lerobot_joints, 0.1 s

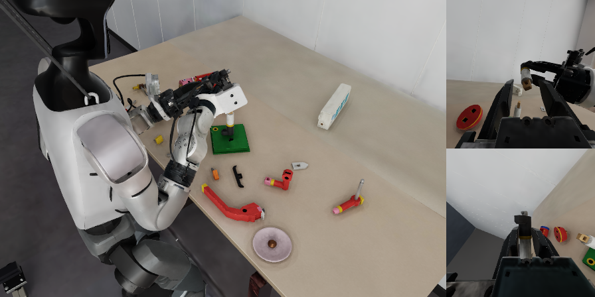R joints -19 -1 15 -28 81 24 -26, 314 44 194, 74 67 9, 35 -27 -90, 21. L joints 13 2 -17 -28 -8 -17 -9, 271 64 171, 87 -27 42, -37 -91 17, 42. Camera -66 -547 624, 40 61 -69, 83 -56 0
{"right_j1.pos": -19.4, "right_j2.pos": -0.9, "right_j3.pos": 15.0, "right_j4.pos": -28.4, "right_j5.pos": 80.5, "right_j6.pos": 24.3, "right_j7.pos": -26.4, "right_grip.pos": 26, "left_j1.pos": 13.3, "left_j2.pos": 2.0, "left_j3.pos": -17.4, "left_j4.pos": -27.7, "left_j5.pos": -8.4, "left_j6.pos": -16.6, "left_j7.pos": -8.9, "left_grip.pos": 52}

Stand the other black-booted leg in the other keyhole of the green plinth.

{"right_j1.pos": -19.4, "right_j2.pos": -0.9, "right_j3.pos": 15.0, "right_j4.pos": -28.4, "right_j5.pos": 80.5, "right_j6.pos": 24.3, "right_j7.pos": -26.4, "right_grip.pos": 10, "left_j1.pos": 11.2, "left_j2.pos": 1.3, "left_j3.pos": -17.6, "left_j4.pos": -27.7, "left_j5.pos": -7.8, "left_j6.pos": -14.1, "left_j7.pos": -7.8, "left_grip.pos": 51}
